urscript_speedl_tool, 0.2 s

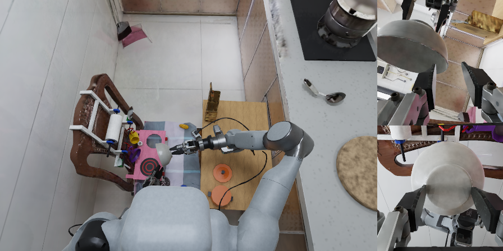R -67 1055 339, -97 7 -22, 8 100 -2, 55. L -127 1113 276, 42 -7 91, 36 93 -10, 29. Camera 1420, 1 91 41, 100 -1 0

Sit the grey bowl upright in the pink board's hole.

speedl(in_tool([0.000, 0.000, 0.000, 0.00, 0.00, 0.00]), a=5) # right
rq_move(220) # right
speedl(in_tool([-0.001, -0.001, 0.041, 0.01, -0.05, -0.02]), a=5) # left
rq_move(181) # left
